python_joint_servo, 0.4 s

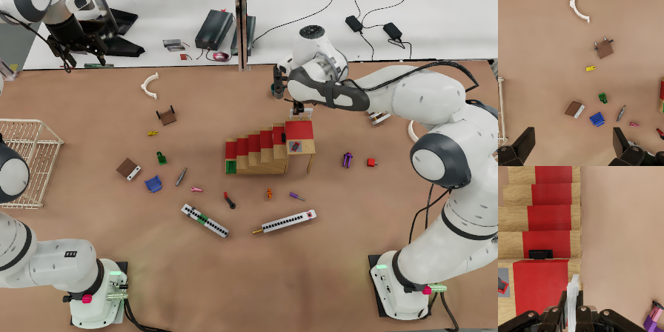R joints 16 21 17 -99 -5 118 -55, 551 -189 230, -1 1 -100, 100 -1 -1, 13. L joints 3 5 -11 -86 -1 89 -5, 571 469 462, -3 -5 -100, -1 -100 5, 87. Camera -157 -10 1206, 44 0 -90, -2 -100 -1
right.servo_j([0.275, 0.368, 0.292, -1.734, -0.094, 2.067, -0.959])
right.gripper.move(0.013)
left.servo_j([0.055, 0.086, -0.183, -1.501, -0.022, 1.546, -0.089])
left.gripper.move(0.087)

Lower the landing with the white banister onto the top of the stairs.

right.servo_j([0.278, 0.393, 0.290, -1.742, -0.095, 2.098, -0.959])
right.gripper.move(0.000)
